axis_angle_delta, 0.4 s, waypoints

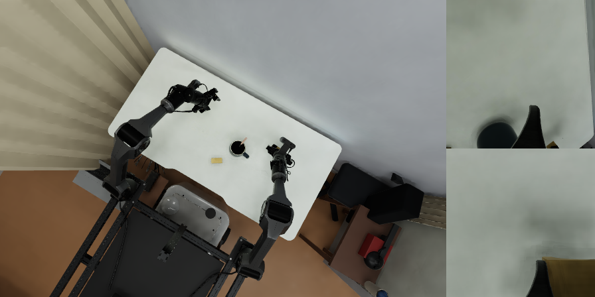R 510 -236 59, 44 -5 -89, -10 -99 1, 58. L 524 170 191, 33 -36 -87, 82 -35 46, 59. Camera 277 -26 1189, 8 5 -100, 50 -87 0

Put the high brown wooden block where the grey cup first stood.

right position: 1.4 -1.0 -1.6; rotation: 0.26 -0.95 -0.20 1.8; gripper: 4.4
left position: 0.0 0.0 0.0; rotation: -0.73 0.20 0.65 0.1; gripper: 6.0
